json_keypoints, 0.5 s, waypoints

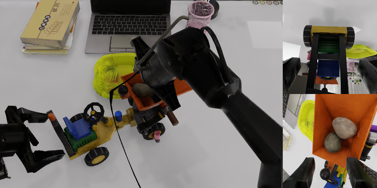R 387 -53 216, 39 24 -89, -74 -49 -46, 47. L 299 169 128, 37 -63 -68, 87 49 1, 89. Camera 6 -37 726, 56 -1 -83, -1 -100 0
{"right": {"points": [339.5, -82.1, 322.2, 411.5, -36.8, 231.1, 361.8, -69.6, 200.3]}, "left": {"points": [254.5, 245.2, 209.6, 346.0, 195.8, 128.8, 251.6, 142.4, 127.3]}}

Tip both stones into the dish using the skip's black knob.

{"right": {"points": [324.8, -77.5, 336.8, 383.9, -6.2, 253.7, 368.4, -62.0, 221.2]}, "left": {"points": [254.6, 245.4, 209.7, 346.5, 196.1, 128.9, 251.3, 142.3, 127.5]}}
